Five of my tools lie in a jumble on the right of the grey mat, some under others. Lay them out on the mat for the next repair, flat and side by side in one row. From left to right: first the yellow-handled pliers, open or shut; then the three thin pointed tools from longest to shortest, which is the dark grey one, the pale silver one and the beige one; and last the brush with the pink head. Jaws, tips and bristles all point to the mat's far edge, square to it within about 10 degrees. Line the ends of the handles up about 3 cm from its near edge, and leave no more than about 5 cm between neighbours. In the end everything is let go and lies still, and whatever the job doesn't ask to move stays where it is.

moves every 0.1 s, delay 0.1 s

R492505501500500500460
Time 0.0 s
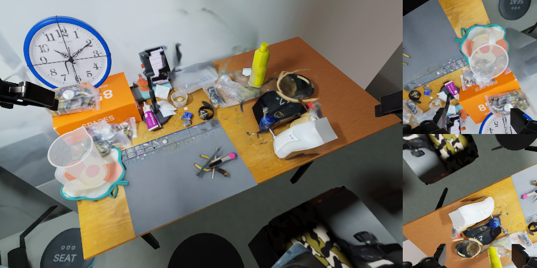C555 R595589321500588547400497506088 L415588330502588547400499506088

R485510502500500500460
R466521505498502500460
R450531508497505500490
R433542510494509500460
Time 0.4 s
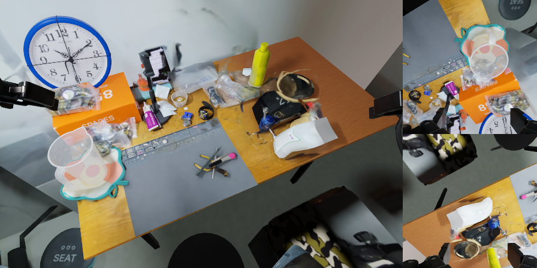C555 R590592322501589546400497506065 L415588330502588547400499506088

R421549512491512500460
R413554513489515501475
R409557513488517501478
R406558513488518502482
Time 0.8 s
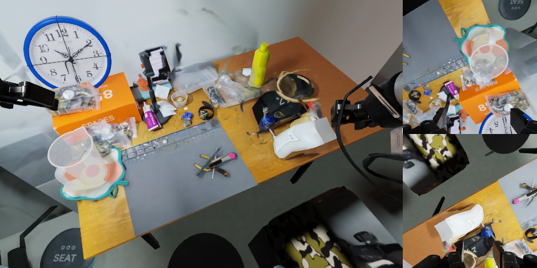C555 R571604325504592538401497517033 L415588330502588547400499506088

R405559513488518502493
R404559512488518502500
R404560512488518503500
R404559513488518503500
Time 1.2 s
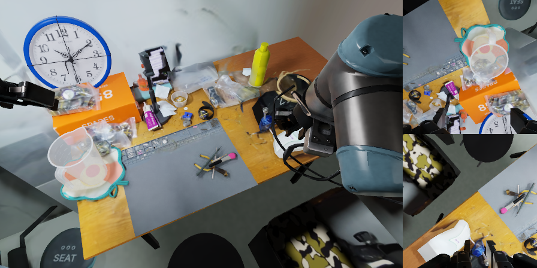C555 R549618329507596528405498532025 L415588330502588547400499506088

R404559513488519504500
R405560513488519504500
R405561512488519505500
R407564512488518505500
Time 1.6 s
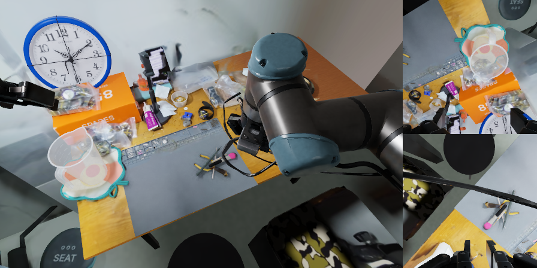C555 R526632332507598517411498546025 L415588330502588547400499506088

R409566512488518506500
R416571511489516505500
R423575510491514505500
R442571507494510504500
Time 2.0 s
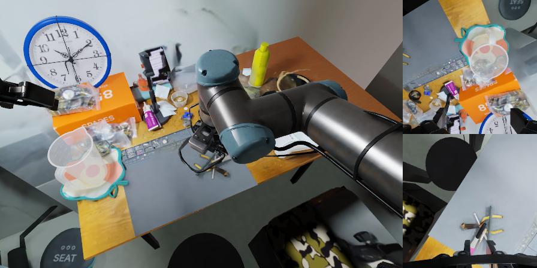C555 R505648335504600506419500559025 L415588330502588547400499506088

R460566505496506502500
R476553502498503501500
R488543501
R494531500
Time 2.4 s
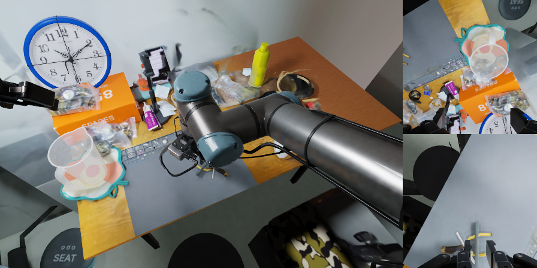C555 R496663336503600503422500563025 L415588330502588547400499506088

R497523499
R498515499
R499509499
R499505499
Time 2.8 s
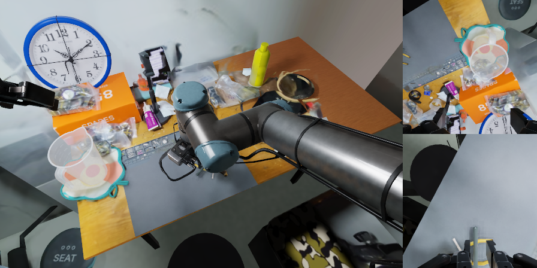C555 R495668336503600503422500563025 L415588330502588547400499506088

R500503500
hold
hold
hold
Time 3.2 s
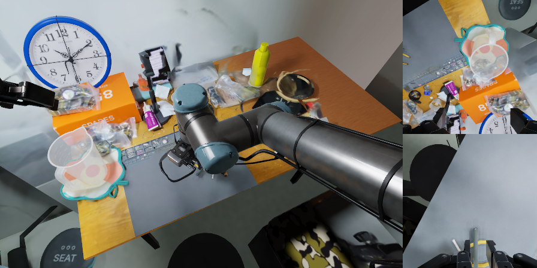C555 R495669336503600503422500563025 L415588330502588547400499506088

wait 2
R500509501
R501518501
R502533502
R502545503500501500500
R502545503
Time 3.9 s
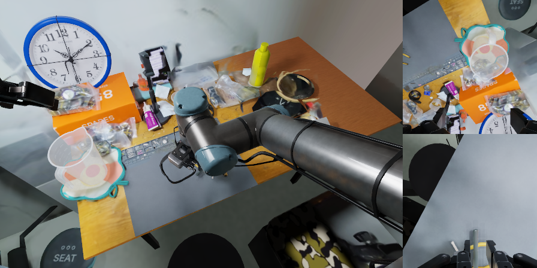C555 R495674337503600503422500563025 L415588330502588547400499506088

R502543502
R502534501
R502527501
R501519501
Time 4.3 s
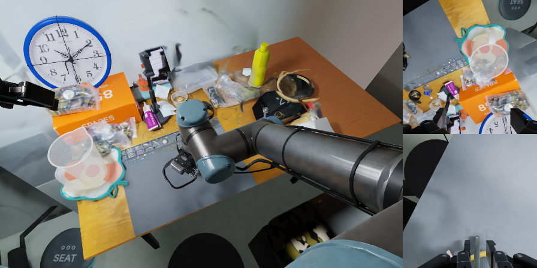C555 R496684337503600503422500563025 L415588330502588547400499506088

R501514501
R501509500
R501505500
R501503500500500500475
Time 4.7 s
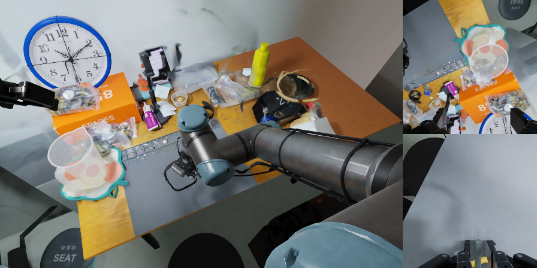C555 R496687337503600503423500563025 L415588330502588547400499506088

R500501500500500500475
R500500500500500500475
R500499500
R500499500500500500483
